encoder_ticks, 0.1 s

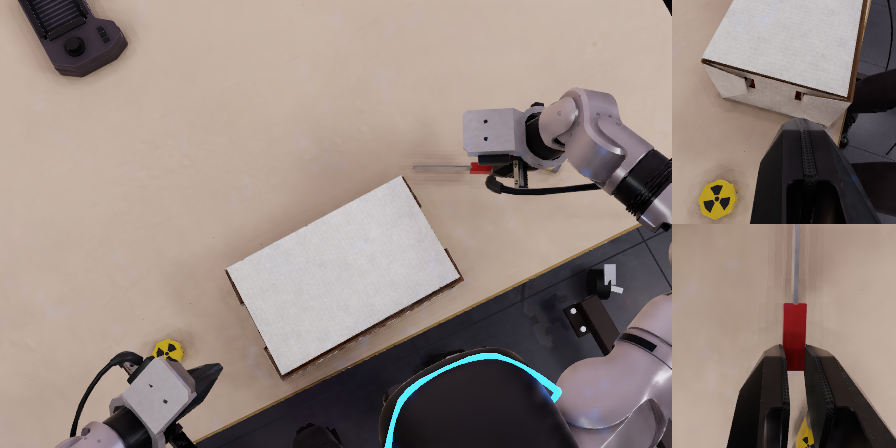R joints -61 -79 57 5 33 37 60, 287 -222 47, 11 32 -94, 91 -42 -4, 12. L joints 15 69 34 -26 -41 28 -72, 190 178 129, 24 -76 -60, -94 -33 4, 0. Camera 123 67 918, 20 -9 -98, -41 -91 0
1351,1152,2695,2102,2425,2466,2736,12,2214,2837,2436,1750,1576,2367,1227,0

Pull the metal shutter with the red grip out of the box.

1354,1170,2694,2104,2434,2496,2713,0,2226,2841,2469,1827,1590,2295,1162,0
